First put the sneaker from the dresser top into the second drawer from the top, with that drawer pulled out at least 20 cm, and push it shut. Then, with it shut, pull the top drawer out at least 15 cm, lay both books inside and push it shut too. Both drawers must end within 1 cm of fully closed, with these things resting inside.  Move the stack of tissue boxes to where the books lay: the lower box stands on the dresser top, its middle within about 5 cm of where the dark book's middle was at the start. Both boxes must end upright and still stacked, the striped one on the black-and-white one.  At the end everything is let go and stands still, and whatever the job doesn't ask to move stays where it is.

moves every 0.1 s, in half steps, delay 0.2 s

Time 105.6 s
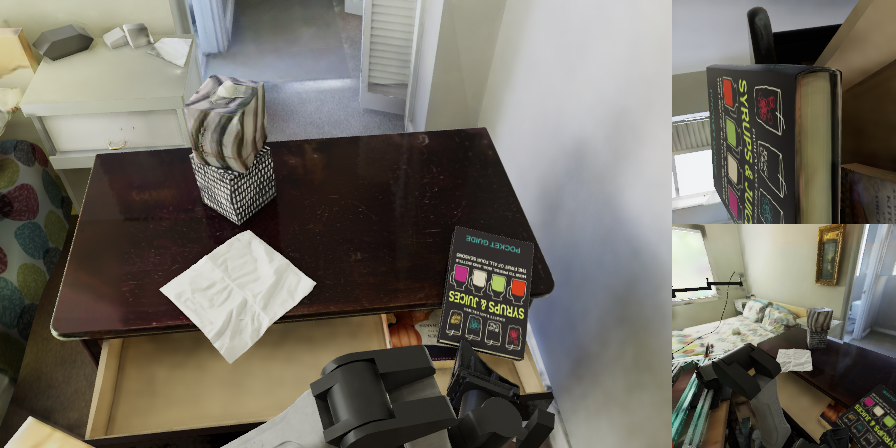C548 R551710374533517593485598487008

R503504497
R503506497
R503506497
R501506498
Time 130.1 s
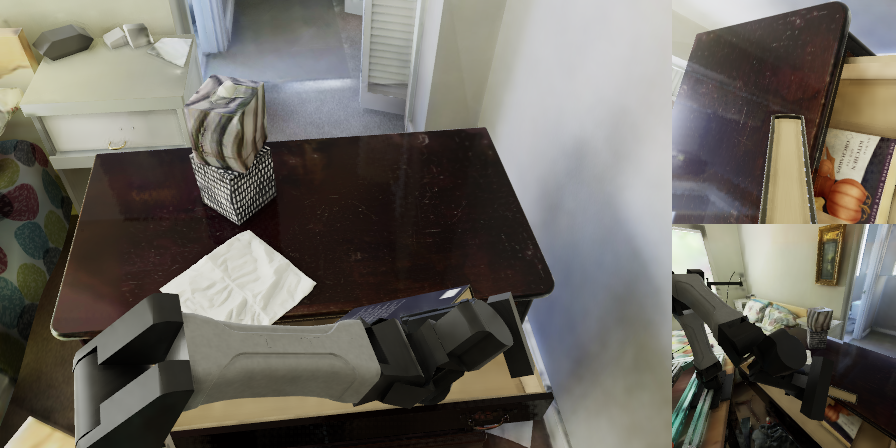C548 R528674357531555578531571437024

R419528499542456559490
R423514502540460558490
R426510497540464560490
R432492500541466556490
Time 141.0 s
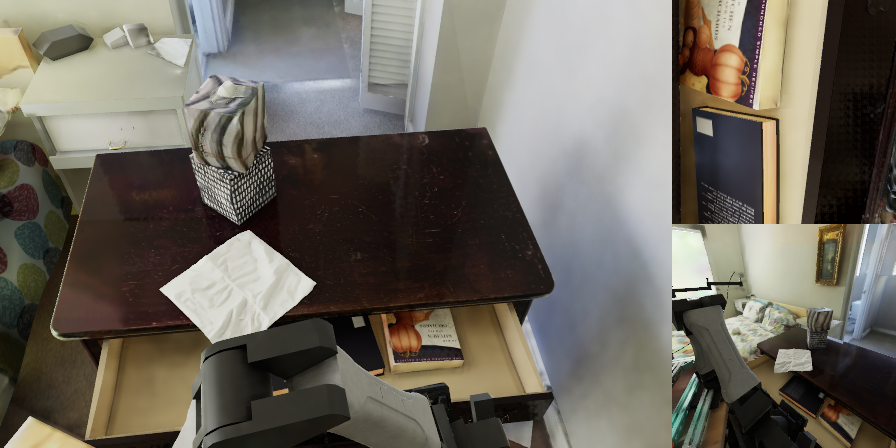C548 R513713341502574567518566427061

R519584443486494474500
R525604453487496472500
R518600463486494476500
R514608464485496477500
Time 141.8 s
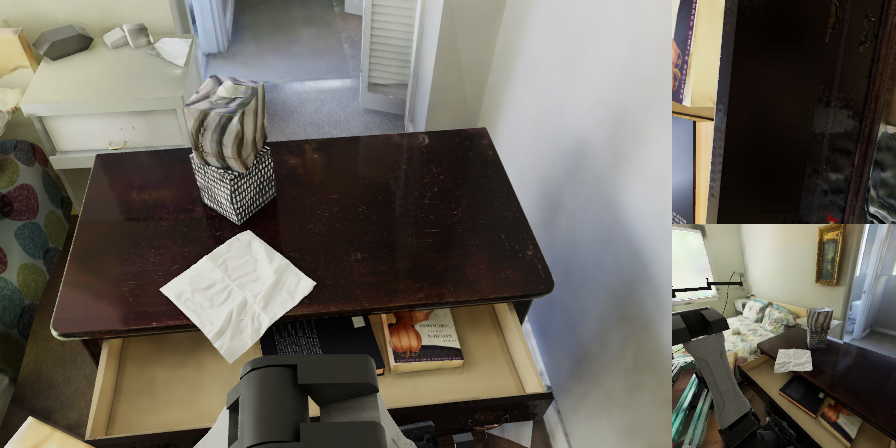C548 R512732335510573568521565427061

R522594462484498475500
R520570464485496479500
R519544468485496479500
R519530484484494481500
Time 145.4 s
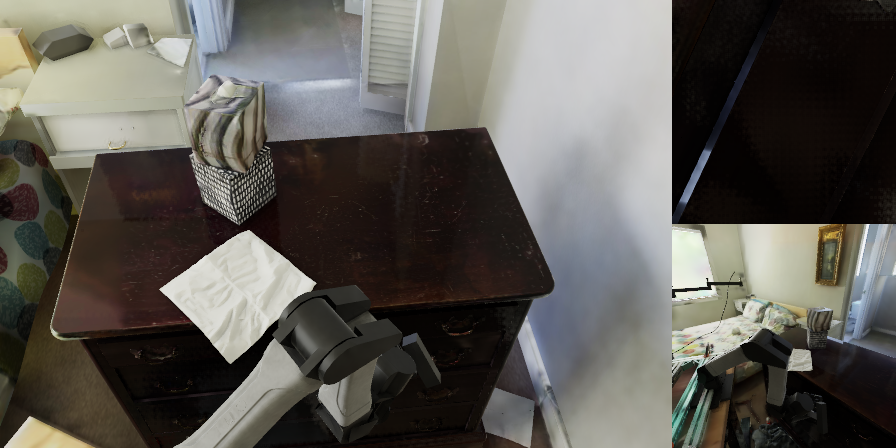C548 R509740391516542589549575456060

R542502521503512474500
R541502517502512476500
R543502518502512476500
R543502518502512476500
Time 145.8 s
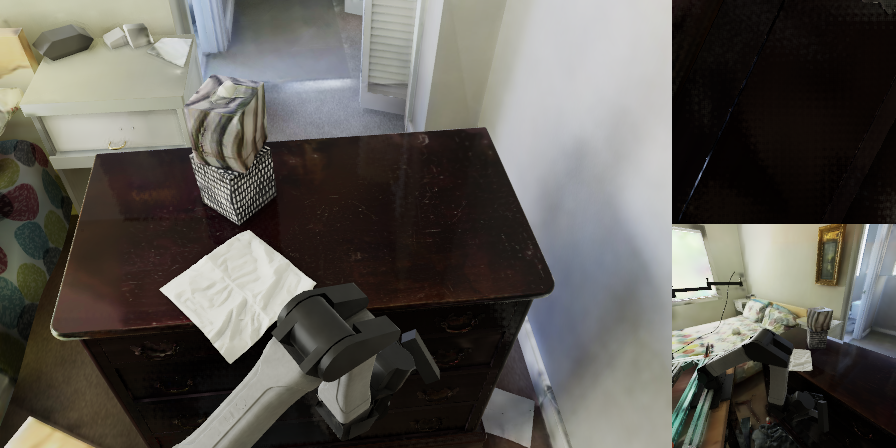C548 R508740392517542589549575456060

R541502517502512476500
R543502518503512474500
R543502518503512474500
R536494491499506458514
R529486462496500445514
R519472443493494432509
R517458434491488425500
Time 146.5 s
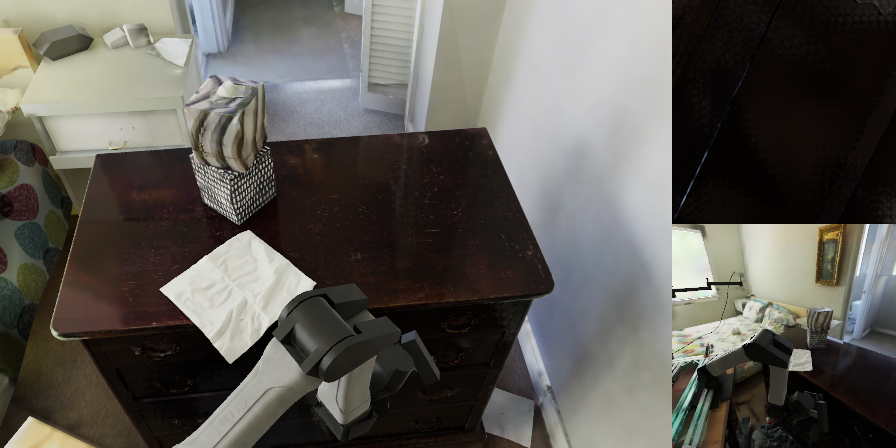C548 R506741389518542589554572456075

R527438445492488419500
R532426457492488415500
R522418471491488417500
R513414481489488418500
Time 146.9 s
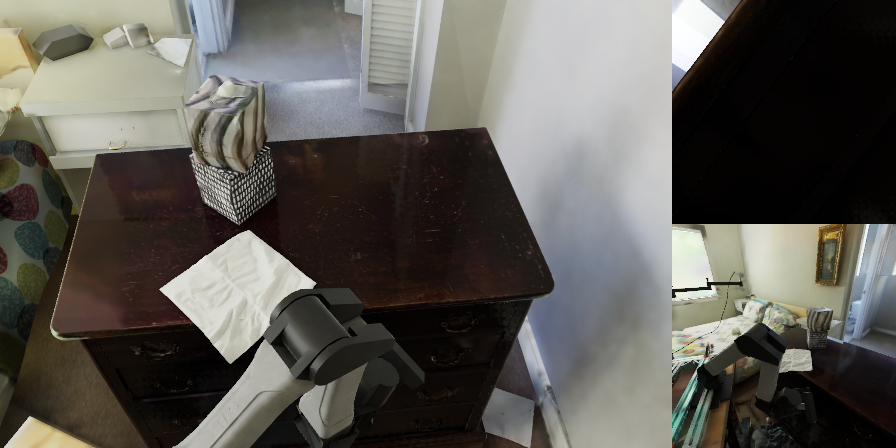C548 R502732381518539590573556461075

R512412487486488420500
R504414491484490421500
R503424488481494425500
R501436480477498430500
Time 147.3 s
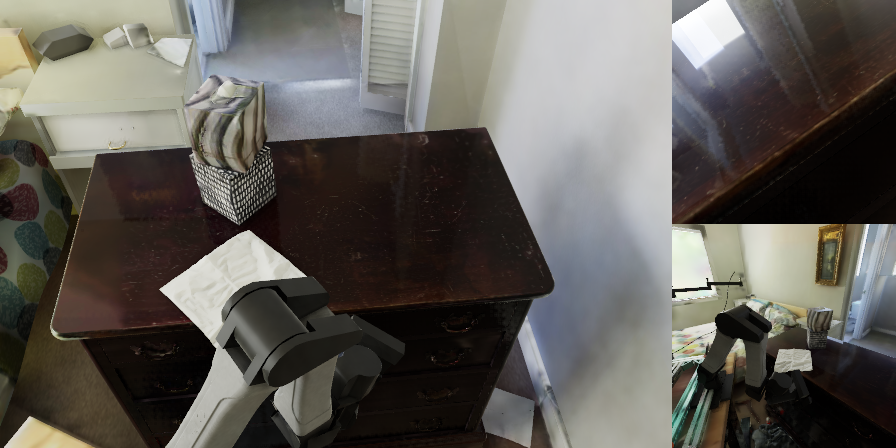C548 R497714381517531594592530473075

R499446479474502433500
R496452482474504435500
R487460493472506435500
R480470499471506437500
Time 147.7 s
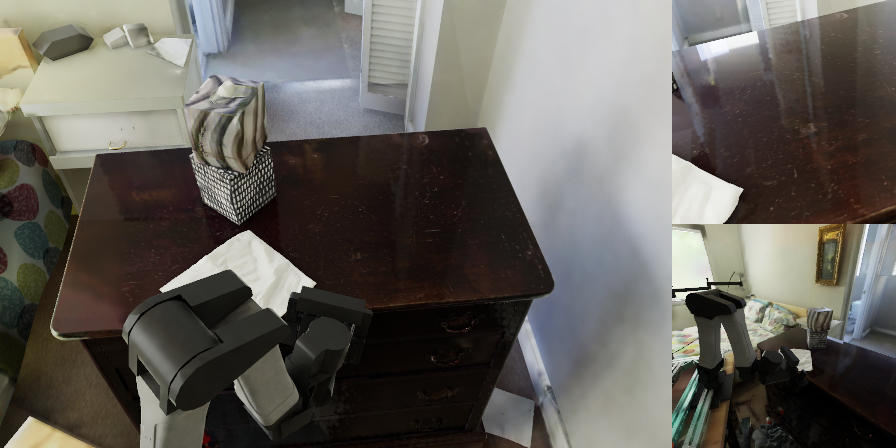C548 R490698383516526595599502483075

R478488506470510442500
R483502510471514447500
R491512510472518451500
R496514515475520452500
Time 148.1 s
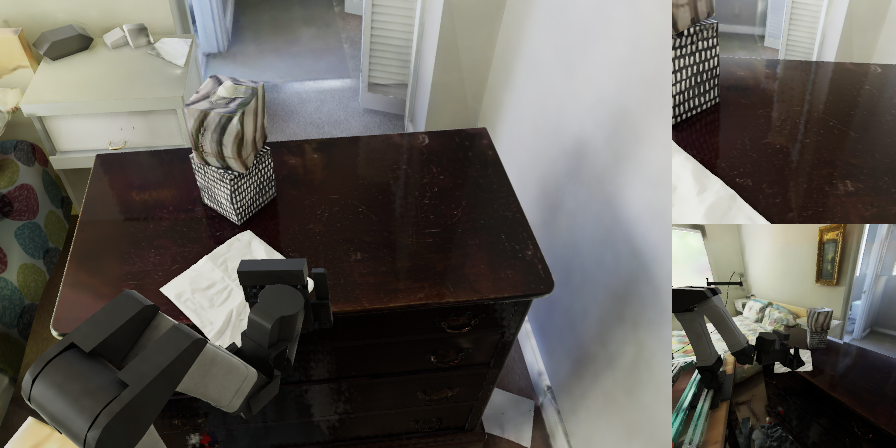C548 R479691389512525596598482492075

R500506525480522451500
R498494537485522448500
R519492530489524456500
R522494533489524456500
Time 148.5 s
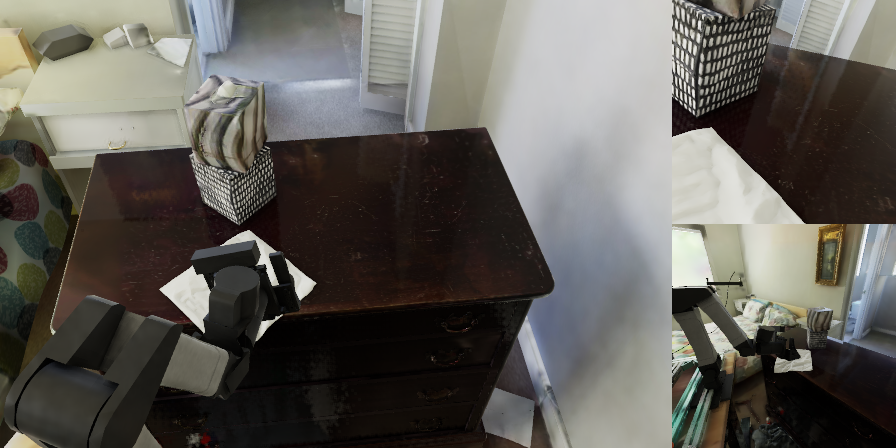C548 R465691395511530595594466499075

R516502533487522455500
R501500544486520453500
R508500533487518457500
R512498532487520455500
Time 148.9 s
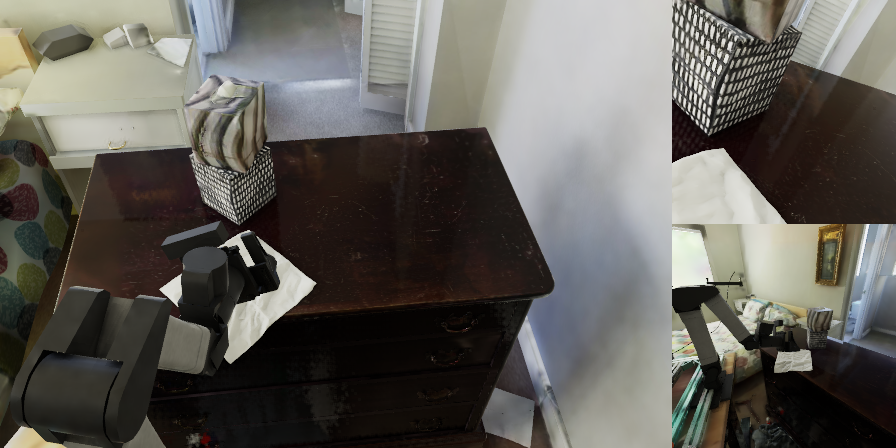C548 R459690401513529595590457501075

R510502534487522455500
R496502545486520451500
R502504532487518457500
R506502531487518455500
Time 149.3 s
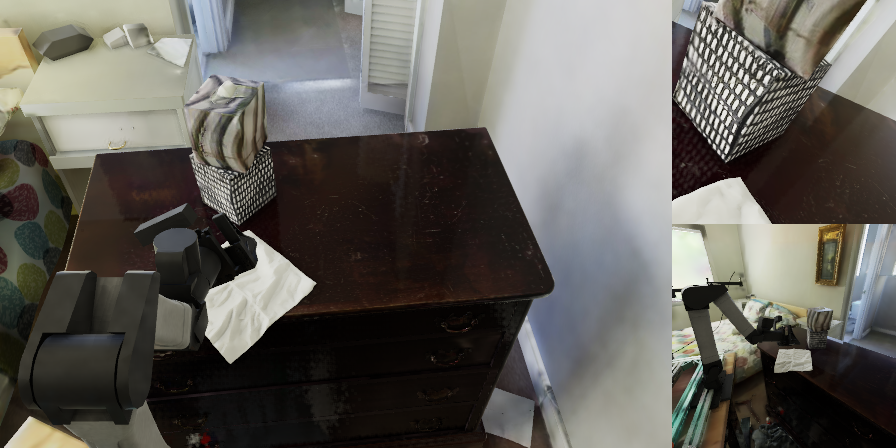C548 R451689409514529595585447503075

R507502535486518453500
R496502545484518450500
R500504531487516455500
R501504529487516455500
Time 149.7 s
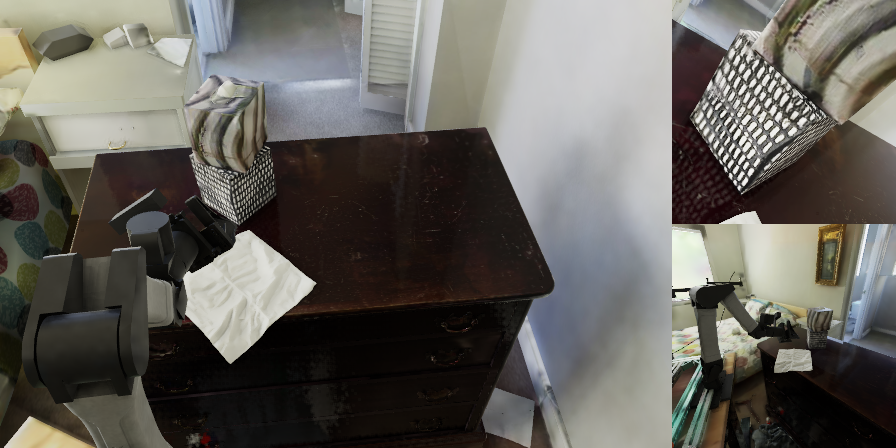C548 R441687418514528595578438507075

R502506532486518453500
R492504545485516448500
R498504532488516453500
R498506531486516453500
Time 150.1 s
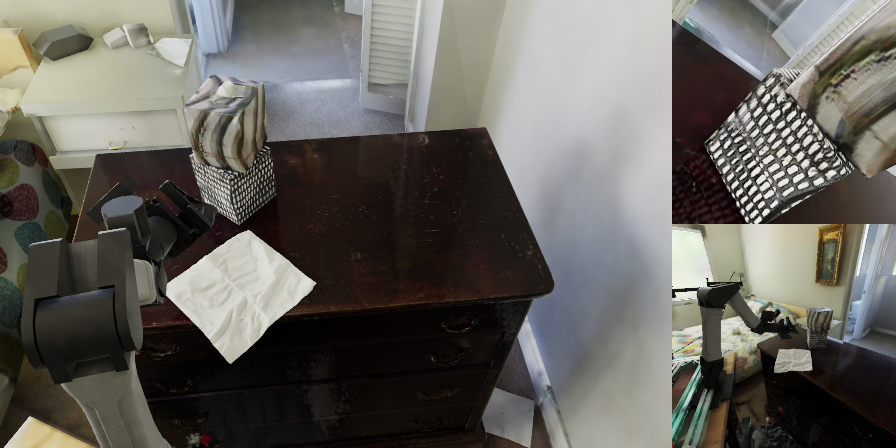C548 R434686424515528595571431509075

R500508533484516450500
R488506544485514448500
R498508531486514453500
R497510528486514453500
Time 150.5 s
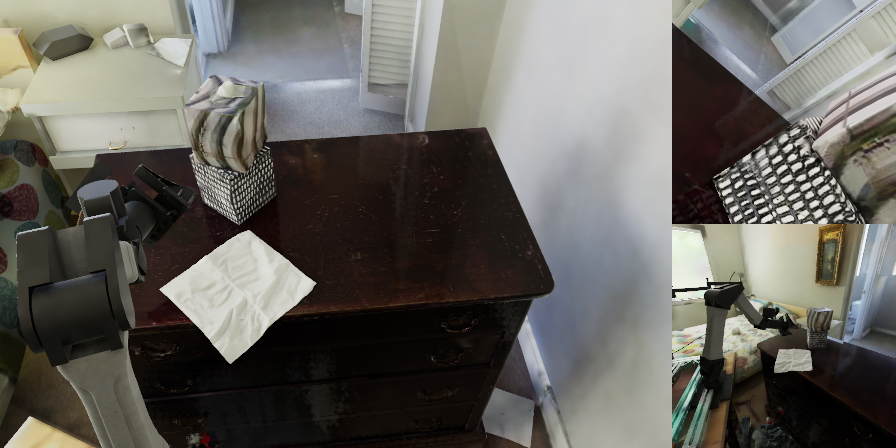C548 R425683433514527595562422512075

R495512534485516448500
R484510545485514446500
R496512530486514453500
R503516534485514448500
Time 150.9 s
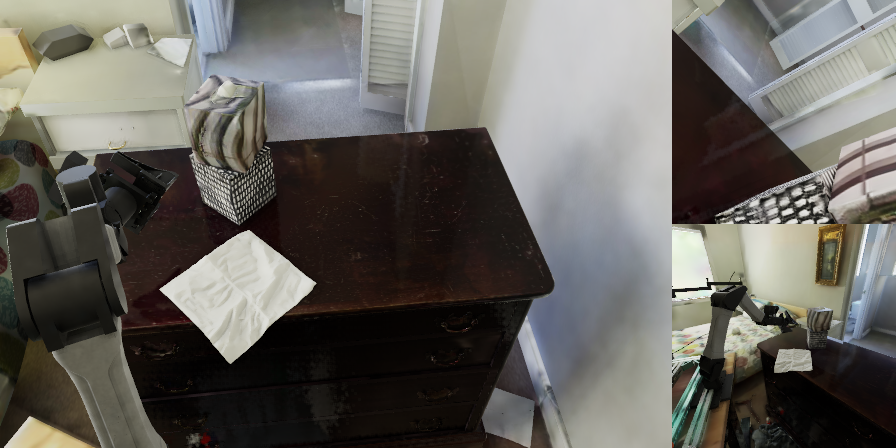C548 R418682440515526595554417514075

R512520547484514444500
R508522564485512440500
R517530567483510438500
R532536568482510437500
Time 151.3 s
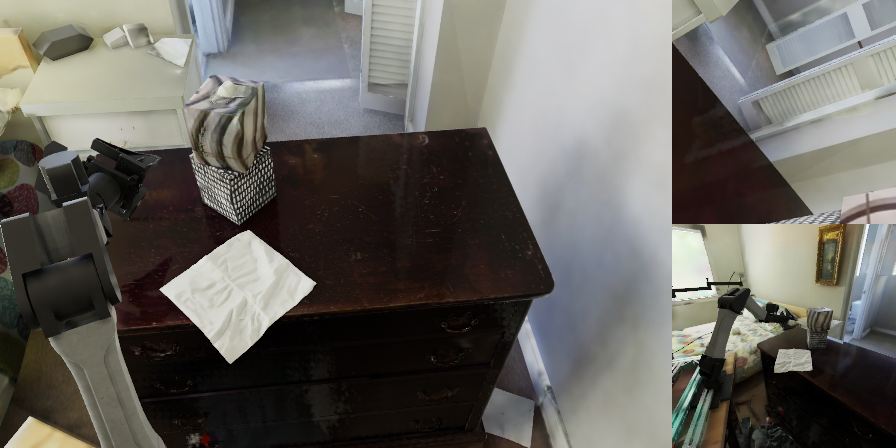C548 R411681450515525596543411517075

R543542571482510437500
R560546572482510437500
R574550573481508439500
R583552570482508442500
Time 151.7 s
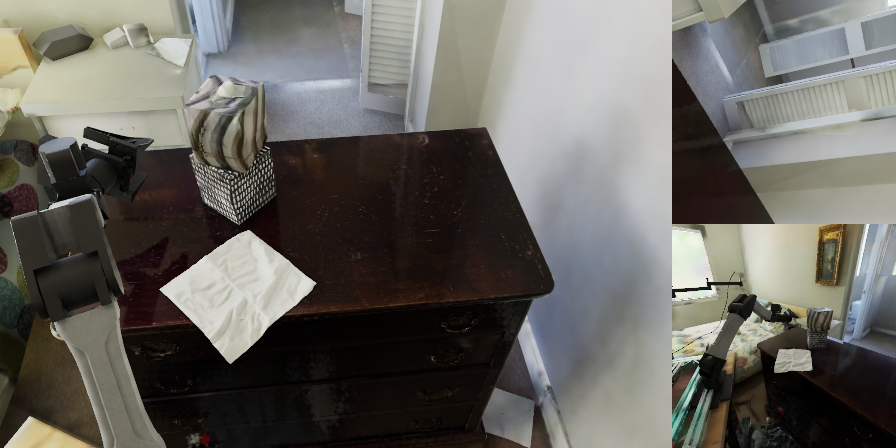C548 R409683464516524596524405520075

R573546551482508450500
R560546541483508454500
R547542535484506459500
R543540534486506461500
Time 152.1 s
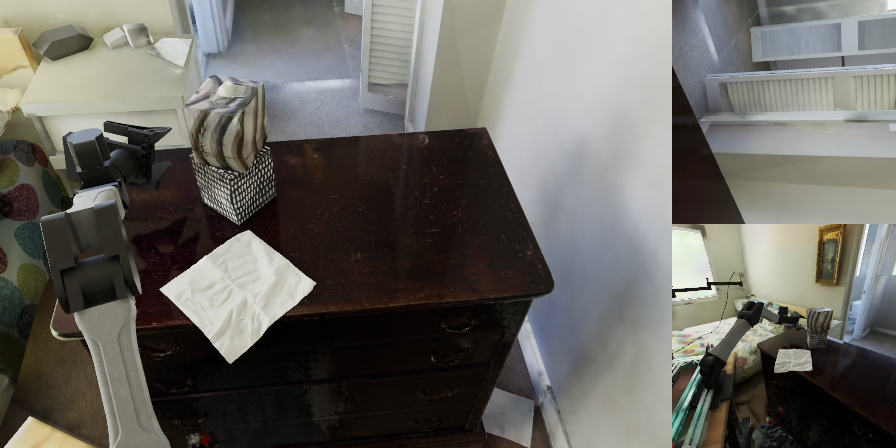C548 R417686474520523595511403521075

R540544527483506462500
R544548522483508464500
R549550517484510467500
R551550511484510467500
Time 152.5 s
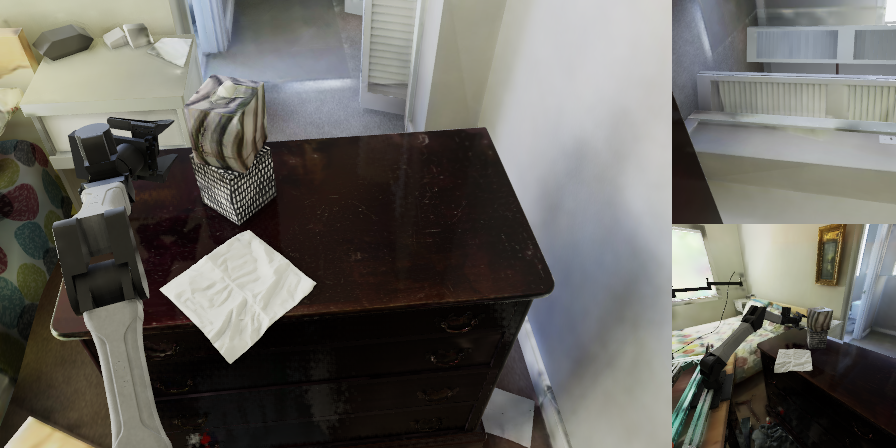C548 R416686479518522596504403522075

R549550509485510469500
R547546510485510469500
R544544512487510470500
R544542507487510472500
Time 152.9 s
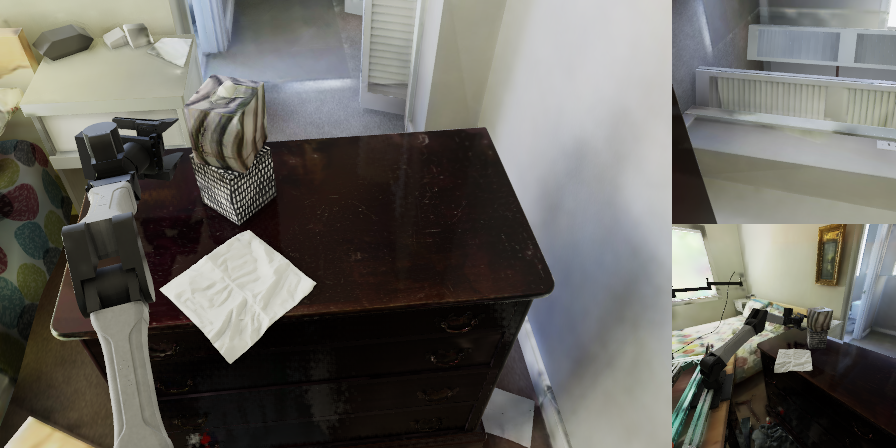C548 R418687481518523596500403523075

R543542501486512474500
R542544497486512476500
R541542494488512476500
R541542494488512476500
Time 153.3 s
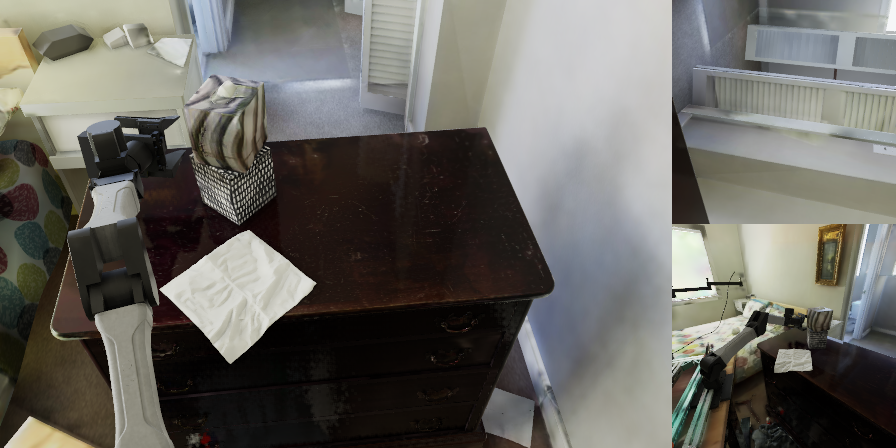C548 R418687483518523596498403524075

R541542494488514476500
R537540493489512480500
R533528492492512483500
R523508492497510489500
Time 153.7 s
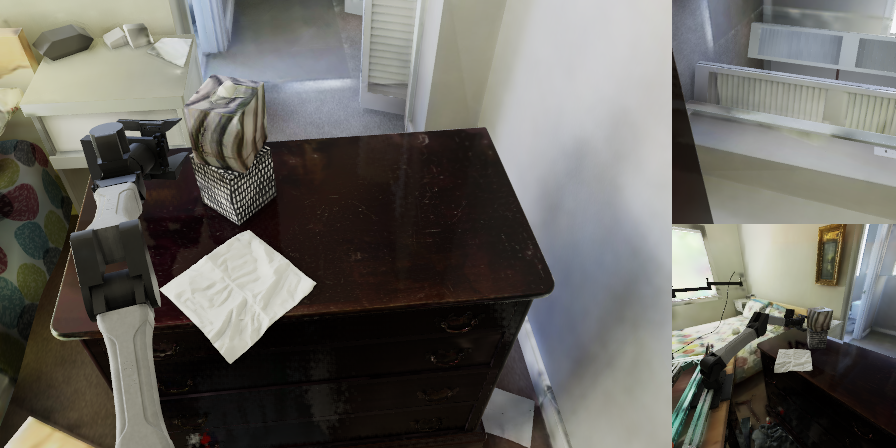C548 R421693483520526594492404528075

R512492495500508494500
R503492497
R499494498
R494494500
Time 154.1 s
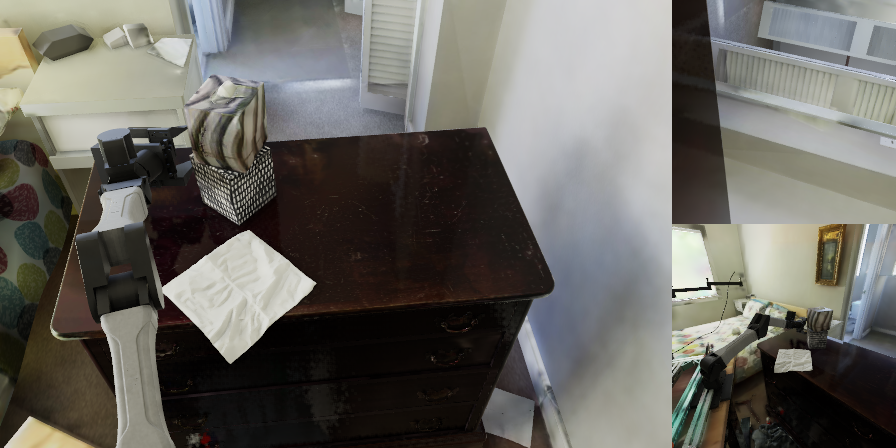C548 R424693482525527593489405530075

R494494500
R495494503
R496496501
R496496501
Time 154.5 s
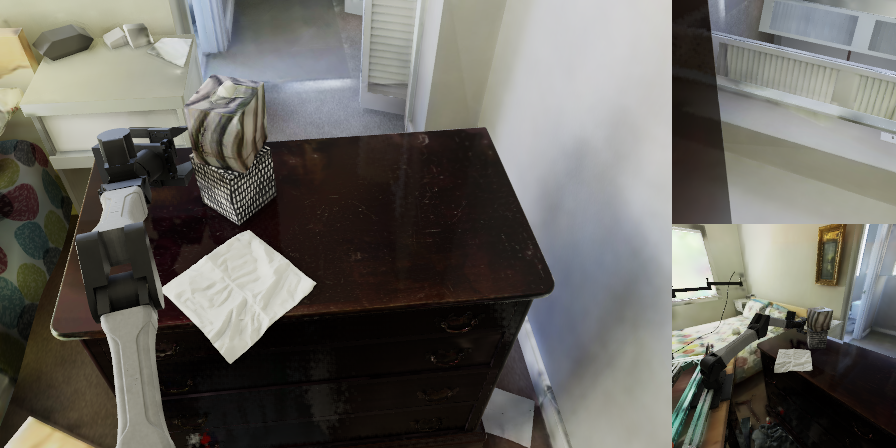C548 R424693482526526593489405530075

hold
hold
R519502497
R540502490
R549502488
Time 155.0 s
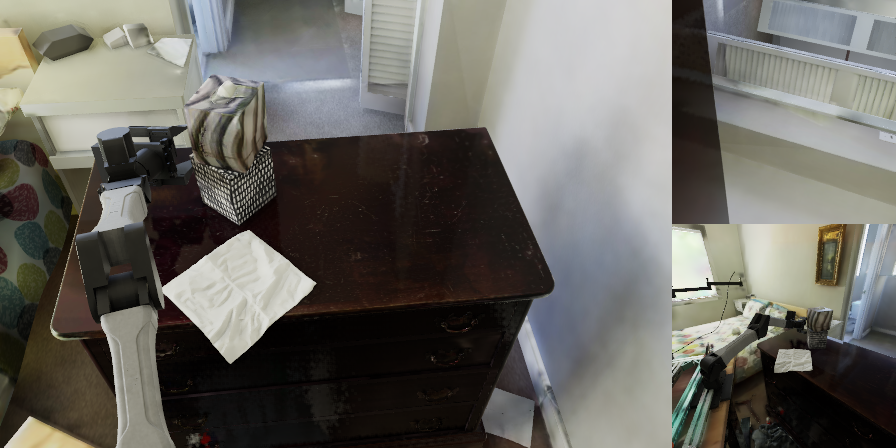C548 R425695482526527593489406531075

R557470495508496502500
R565428511515502504500
R581430515514508502500
R587432517514514502500
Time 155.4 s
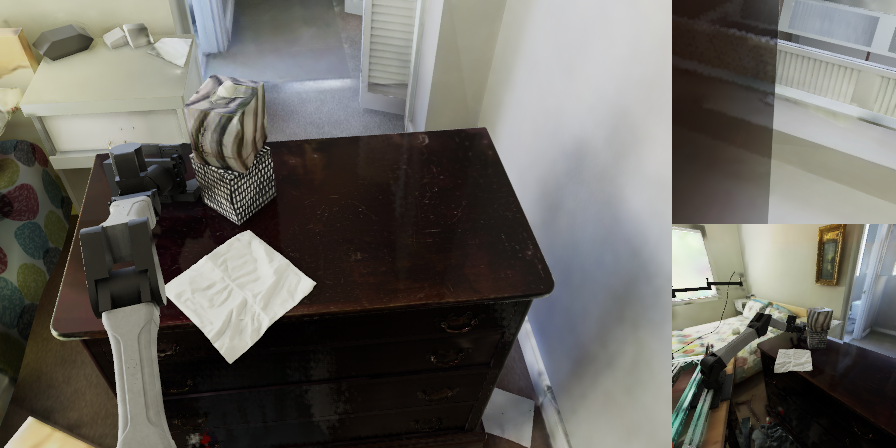C548 R431702479527531591489407535074

R589432515514516502500
R591438508512518501500
R592456497508520500500
R592472489504522499500
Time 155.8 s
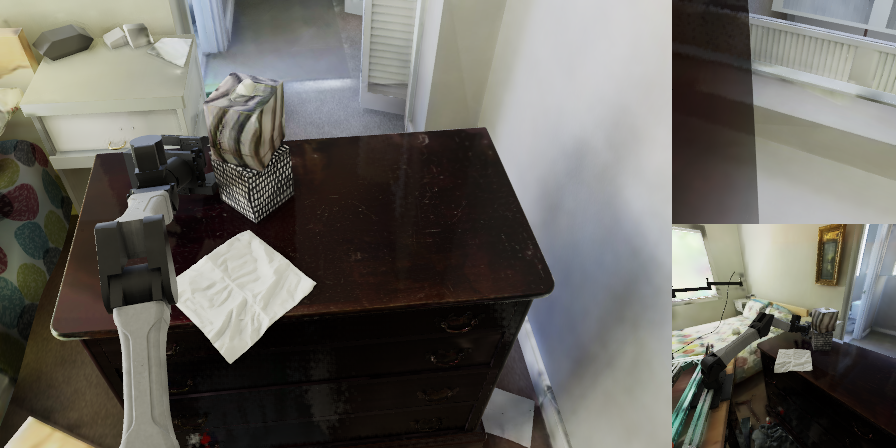C548 R443697481533528590492405532074

R595472486504522499500
R600474483504522499500
R602474482504522499500
R607474481504522499500
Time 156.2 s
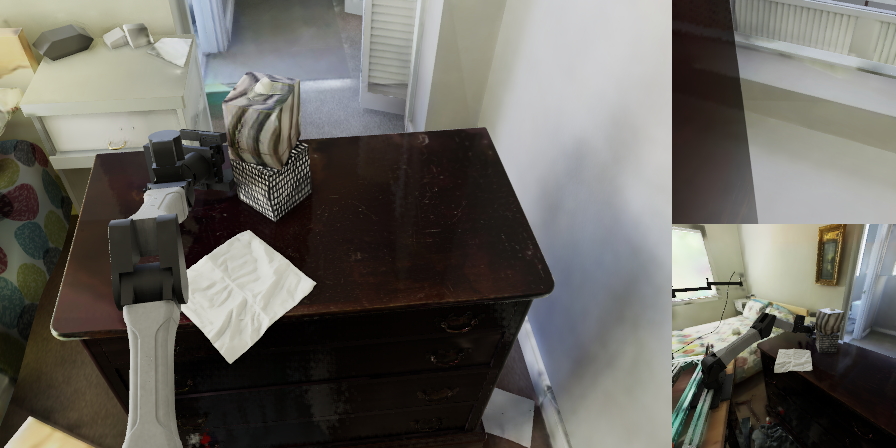C548 R454696480540527588494405532074

R605474480504522501500
R601474477504522501500
R597474476504520499500
R589474478502518499500
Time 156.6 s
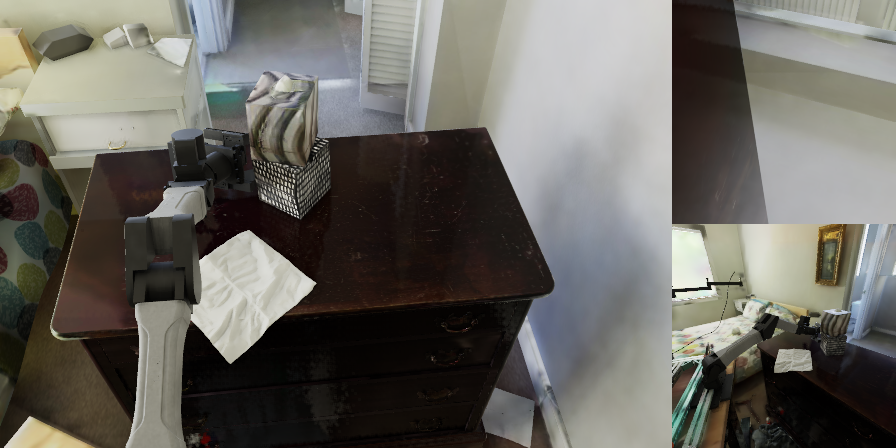C548 R467696479547527584497405532074

R578474479502516499500
R558472482504512499500
R552472483504512501500
R548472484504512501500
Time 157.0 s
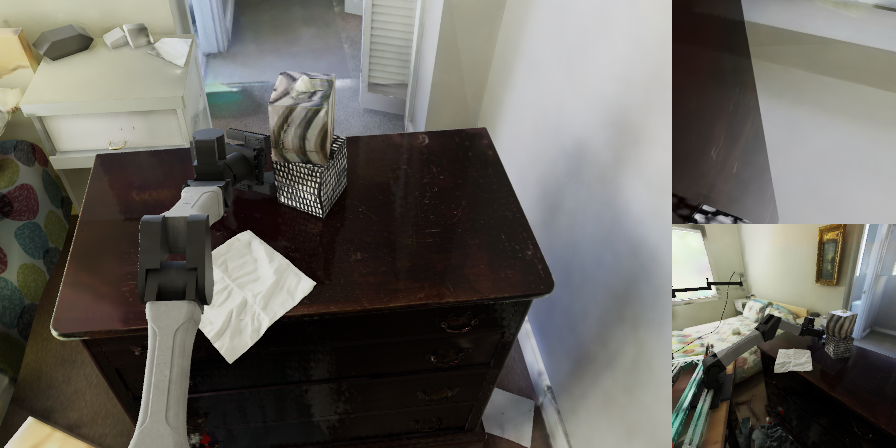C548 R476697477551527581499405533074

R548472482504512499500
R546472483504512499500
R548472482504514499500
R551472480504514499500
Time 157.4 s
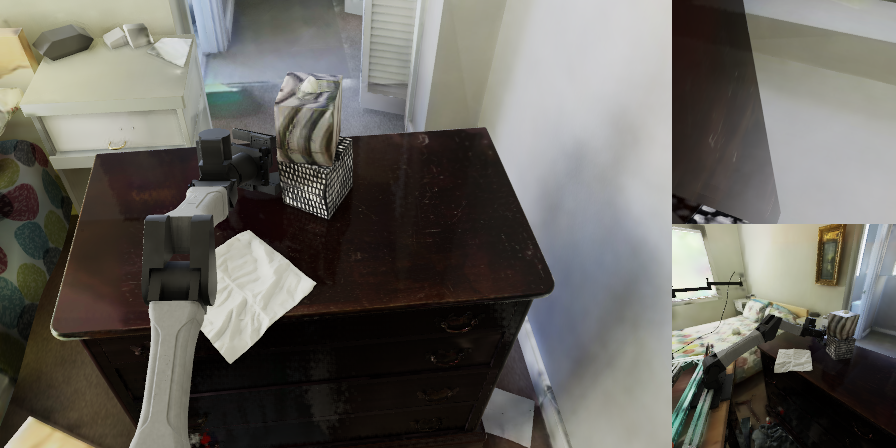C548 R478697477552527581499405533074

R551472480504514501500
R551472478504514501500
R553472479504514501500
R547472479502514499500
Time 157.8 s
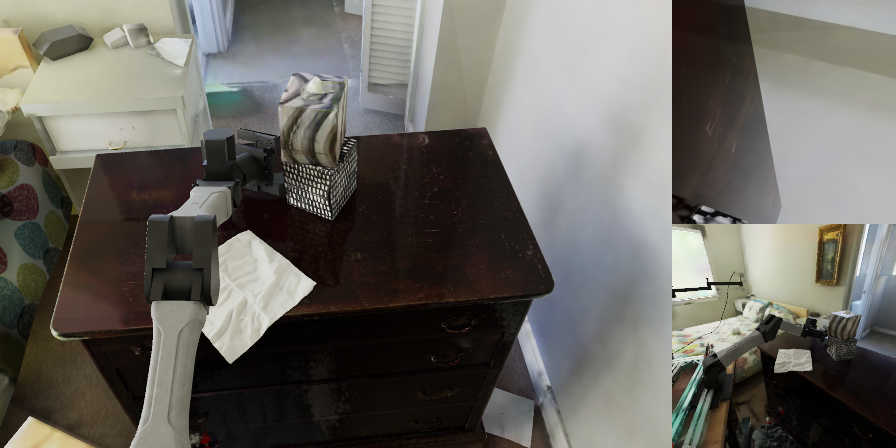C548 R480697476554527580499405532074

R540472482502512499500
R533472484502510499500
R531472483502510499500
R531472483502510499500
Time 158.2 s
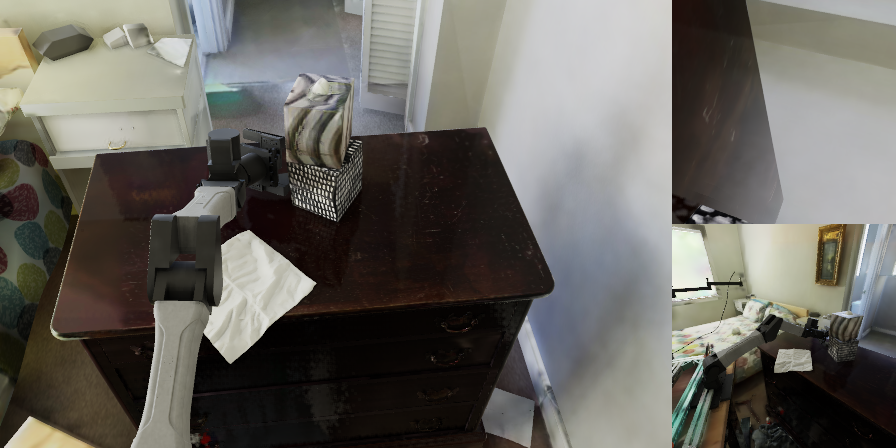C548 R482697475555527579500405532074

R531472485502510499500
R529472485502510501500
R524474488502508501500
R515474491504506501500
R502476499
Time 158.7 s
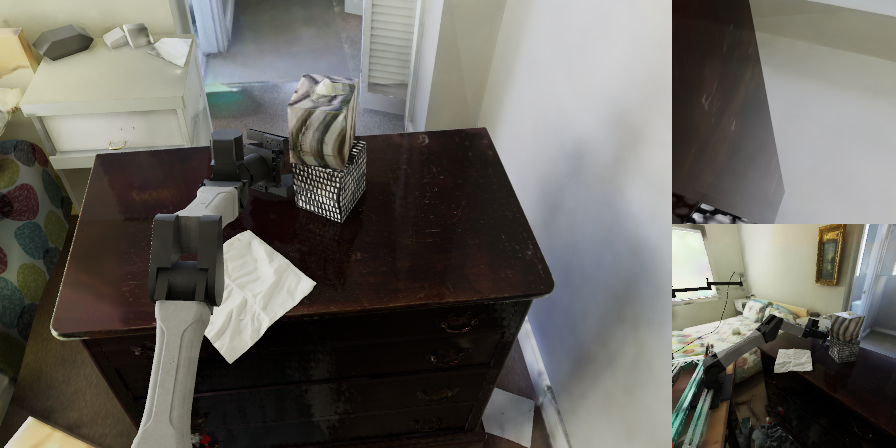C548 R486696473558527576501406533074

R491480504
R483484508504496501500
R483486508504494501500
R483488508504494499500
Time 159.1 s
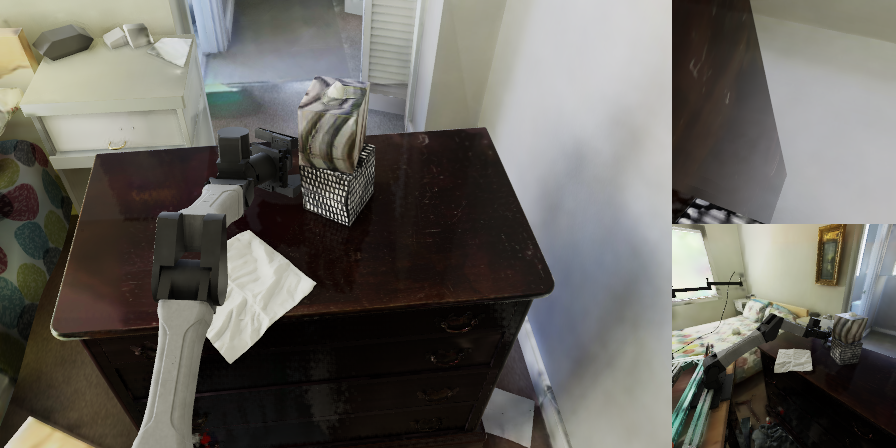C548 R488695472560527575502406533074

R485490509
R490496508
R492500508
R492500508
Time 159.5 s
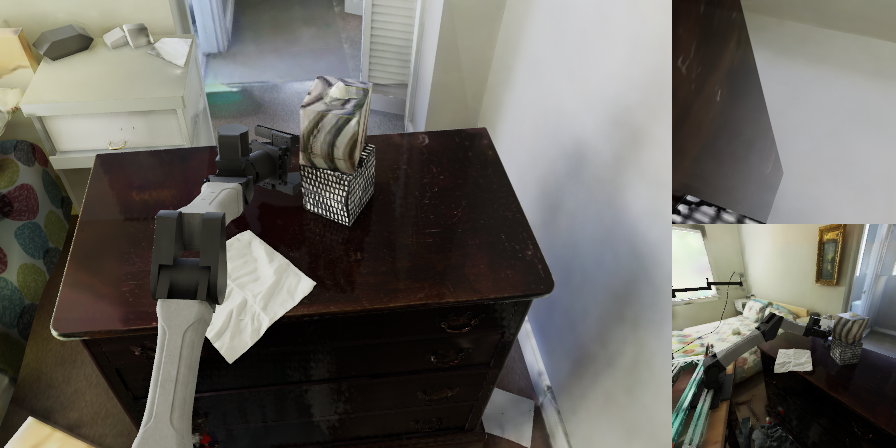C548 R488693472560527575502405532074

R492500508
R492502506
R492504506
R493506504
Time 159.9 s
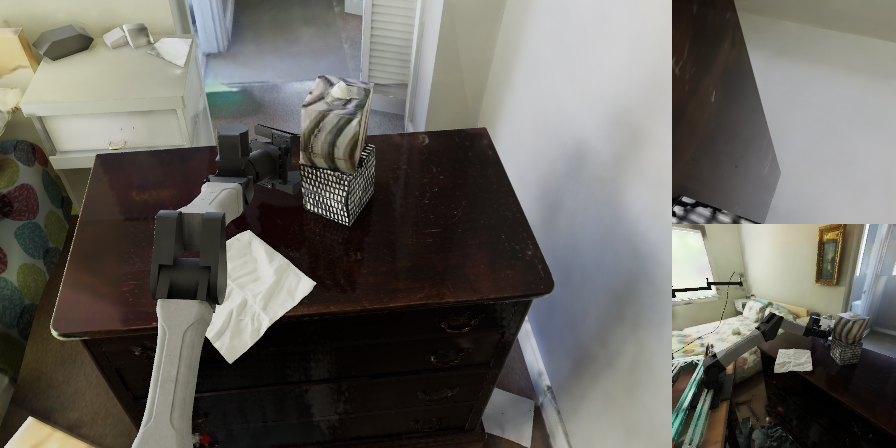C548 R488692473560525576502405530074

R493508504
R495508503
R498508501
R499510502
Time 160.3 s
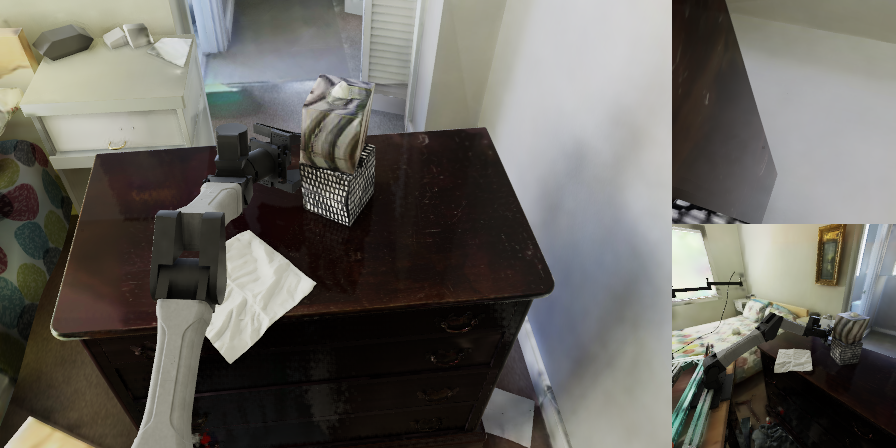C548 R487692473560525576501405530074

R500508500
R500508500
R504516501503504503460
R505522503509506504460
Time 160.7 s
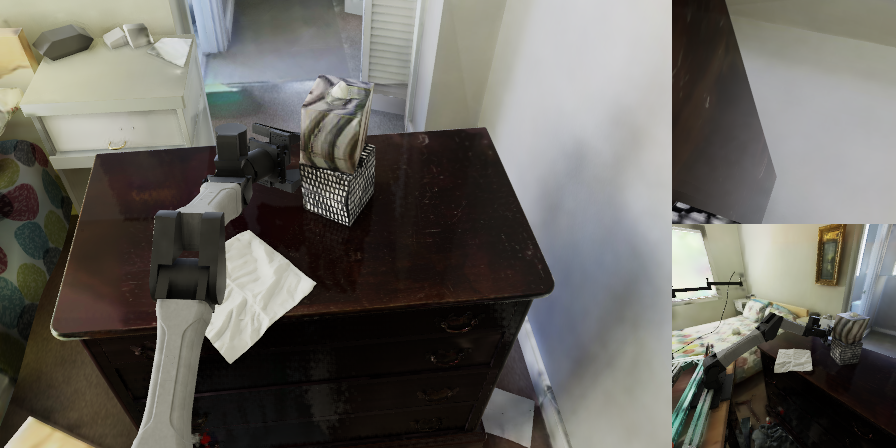C548 R487692473559525577501405530067

R509528506515508506460
R510536509519510507472
R513554507519512507494
R514568502516514508500
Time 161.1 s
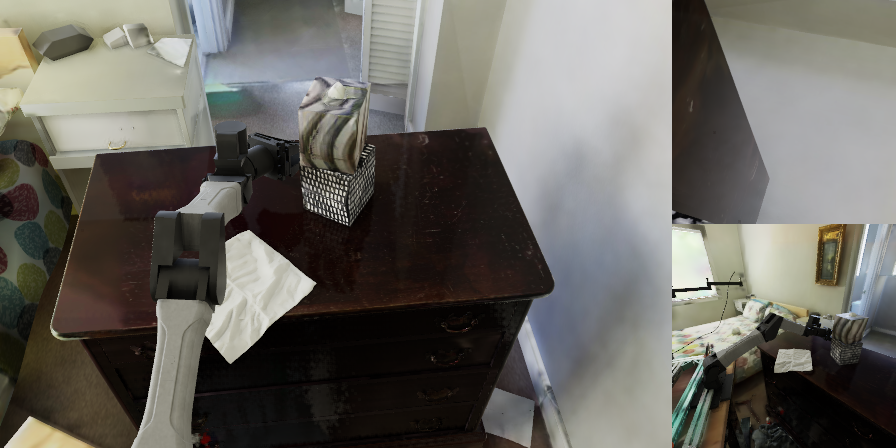C548 R487689475559519578501403523013

R520572495514516510500
R523566490514516510500
R532550480511516507500
R541540471507516506500
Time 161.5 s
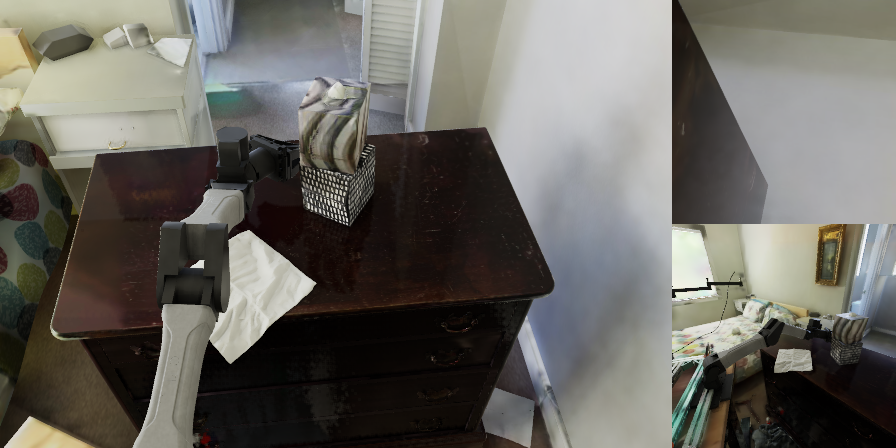C548 R488695477560515578504401515010

R553536462505522505500
R561538456500530506500
R573520451503536505500
R578514448503538505500
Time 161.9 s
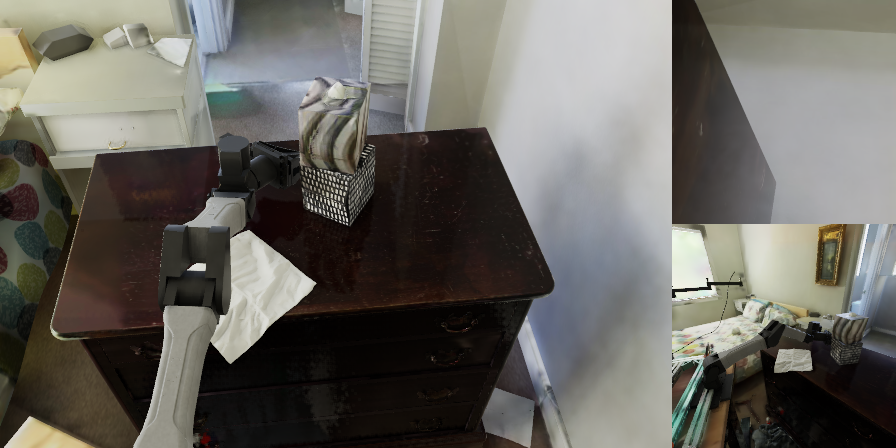C548 R489698475562514577505401514010

R578518446501540504500
R582520441501544504500
R585524438499544504500
R581538437495542503500
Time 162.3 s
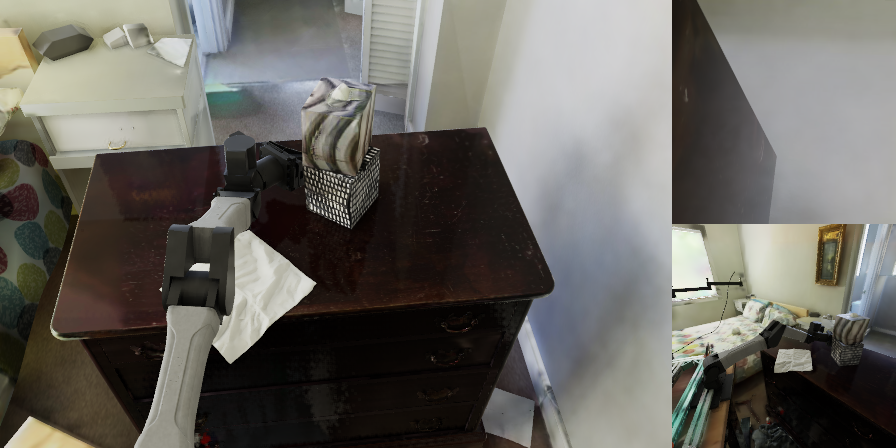C548 R495695472569512571507401510010

R567554441491536504500
R559558443490534506500
R554560446488532505500
R554560446488532505500
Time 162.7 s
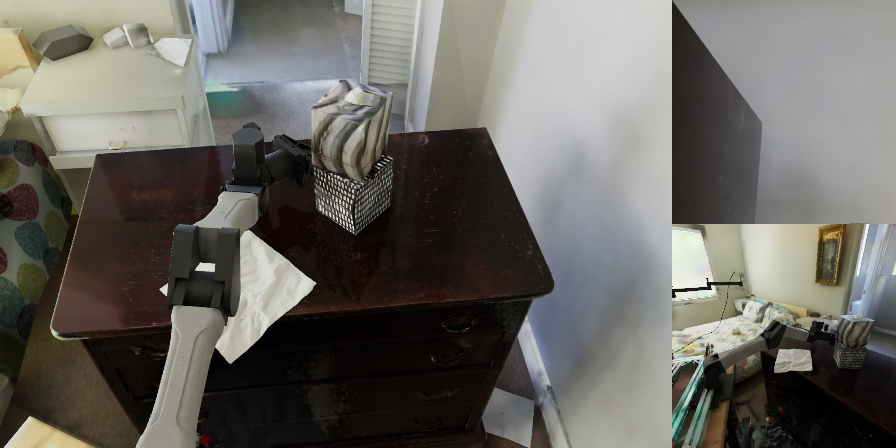C548 R501692469576510564508400506010

R551560449488530505500
R553560450489530503500
R555560448489530503500
R556562446489530503500
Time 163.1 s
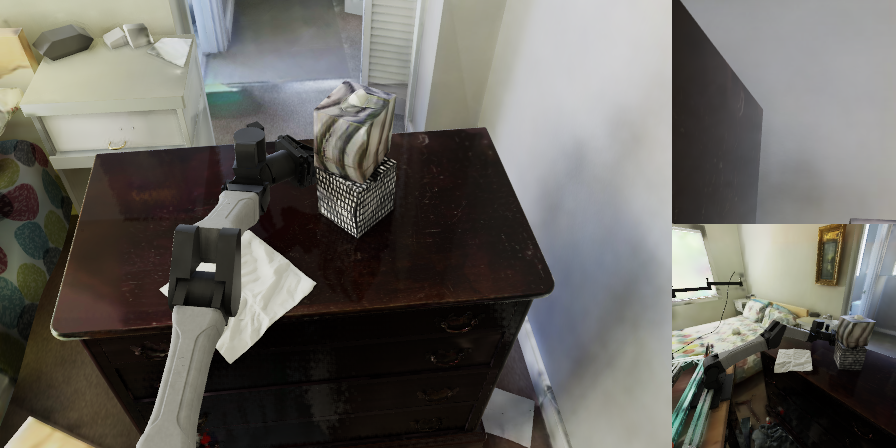C548 R502692467579510561509401505010

R551562449488528505500
R548562453488526505500
R543562456488524505500
R542560457489522503500
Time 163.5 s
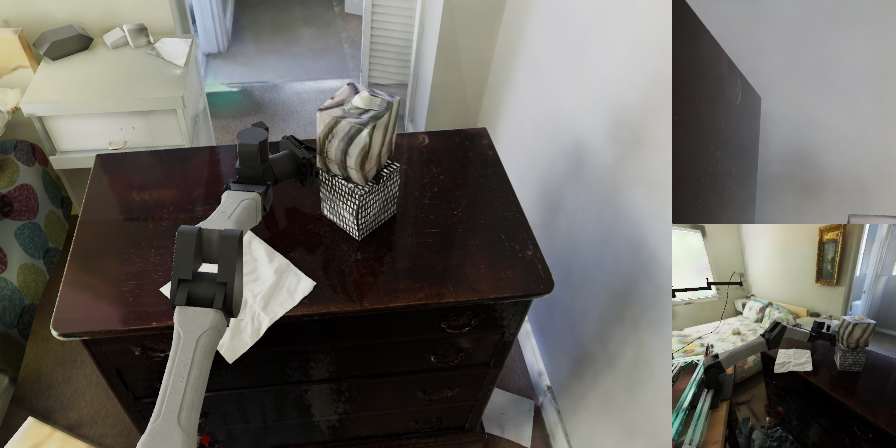C548 R504692465580510559509401504010

R542560457487522503500
R542560457487522503500
R537558460487520503500
R529552468489516503500
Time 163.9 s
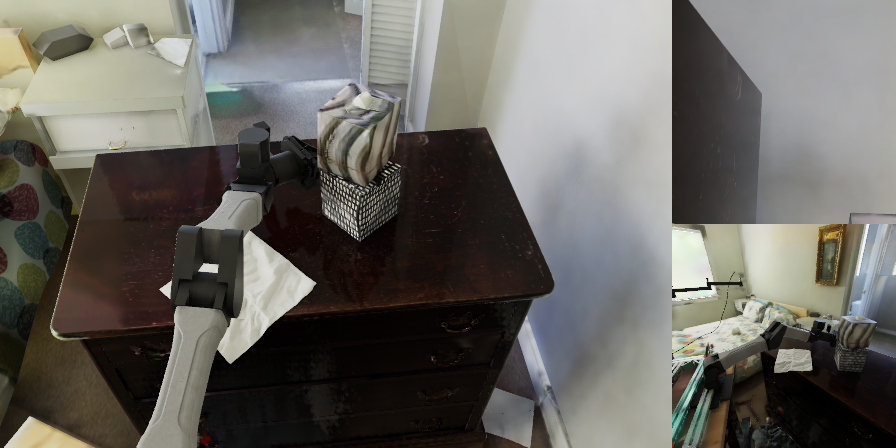C548 R506694463583511555510401505010

R516536479491510502500
R500514492
R491494504
R489486510
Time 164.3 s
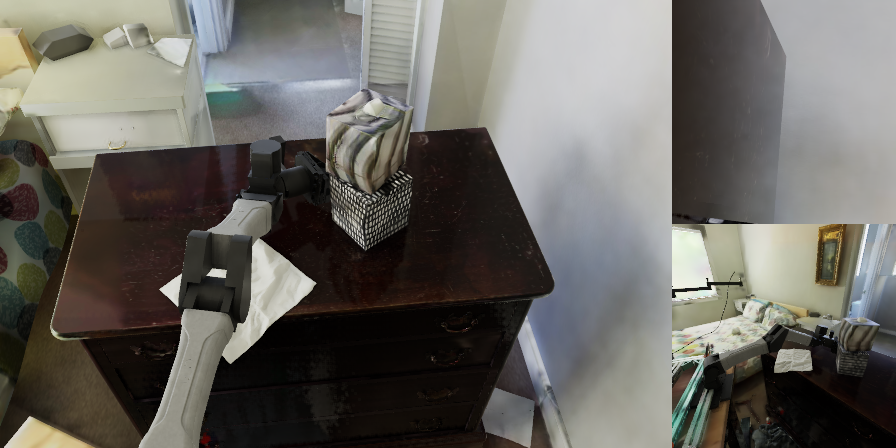C548 R510701458586515548511401510010

R489486510
R489486510
R492486508
R492486508
R492486508
R494488507
R497488505
R497488505
R497488505
R498488506
R497488505
R497488505
R498488506
R498488506
R491482512495494495540
R485476519488488491540
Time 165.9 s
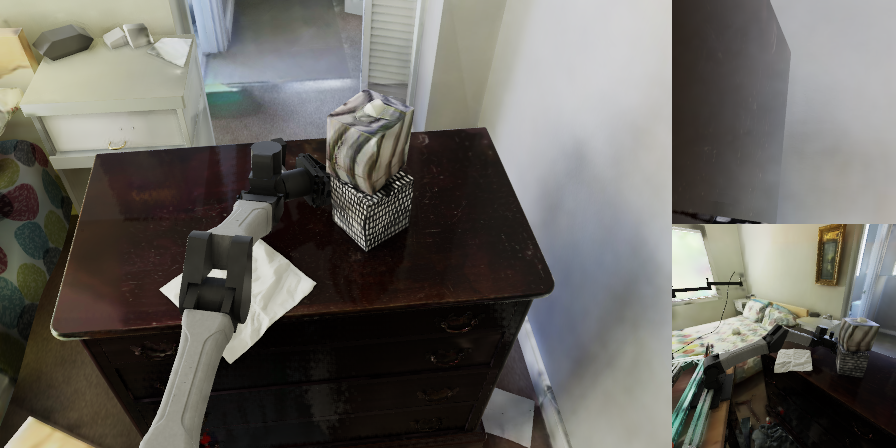C548 R510700459586514548511401510017

R477474523481484487540
R471470530477480486529
R473464532477480486516
R475456533479480486500
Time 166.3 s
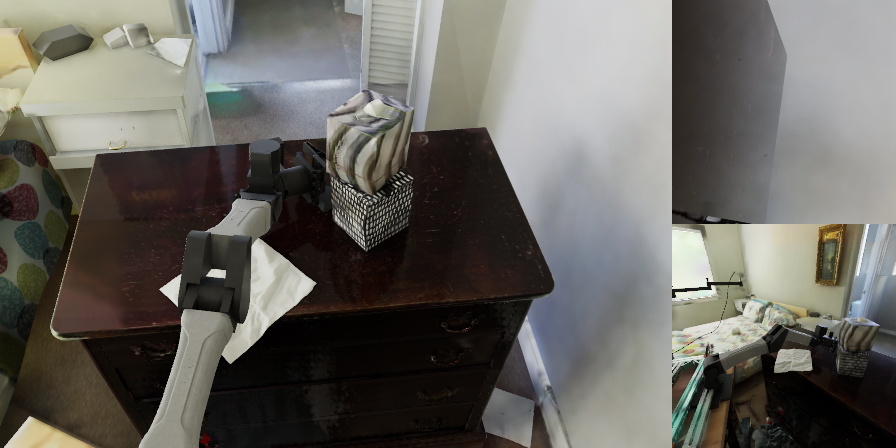C548 R509699460585514550505402518073

R483448526484482490500
R491444518489486493500
R502448509493490496500
R510452501495492497500
